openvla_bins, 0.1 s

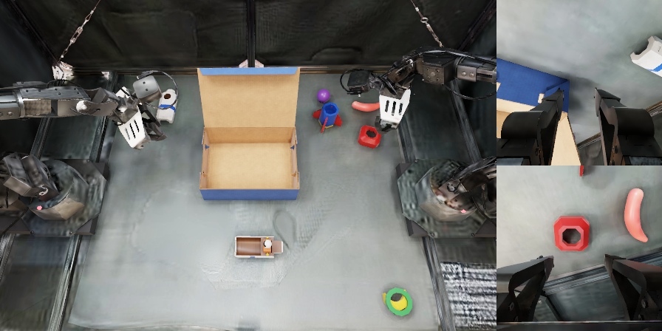R 351 -118 878, 3 44 90, 33 -85 40, 60. L -220 -88 843, 51 16 84, -43 -80 42, 32. Camera 828, -2 -43 -90

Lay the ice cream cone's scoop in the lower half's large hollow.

128 128 128 128 128 128 251 122 122 132 124 120 125 149
